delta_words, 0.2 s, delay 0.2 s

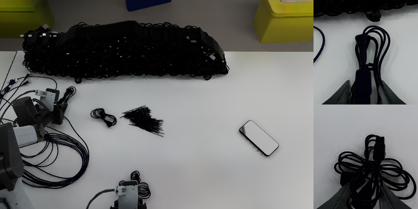R -81 806 139, -6 71 71, 100 -1 9, 34. L -381 836 497, 21 53 82, 97 -1 -24, 32. Camera 850, 0 86 51, 100 0 0

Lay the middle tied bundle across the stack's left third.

R right 23 up 60 away 31 cw 1 close 34 L up 32 near 4 tipaway 0 close 32
